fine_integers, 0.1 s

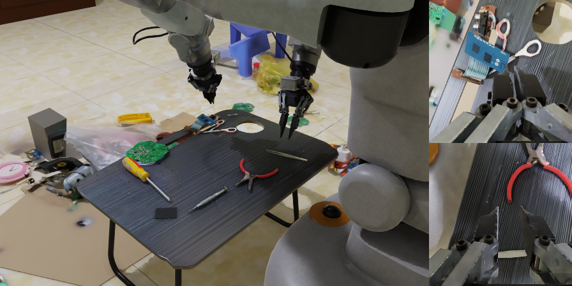R 314 -94 91, -20 57 -80, 97 24 -7, 19. L 565 -74 109, 18 -44 -88, -93 -38 0, 5. Camera -274 767 658, 61 -62 -50, -71 -70 0
31426,-9364,9056,-15983,-19958,-4473,1944,56506,-7390,10872,23330,-15654,5871,500

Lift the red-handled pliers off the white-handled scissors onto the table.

31421,-9370,9442,-15933,-19970,-4489,1954,56497,-7393,10862,23313,-15668,5877,556
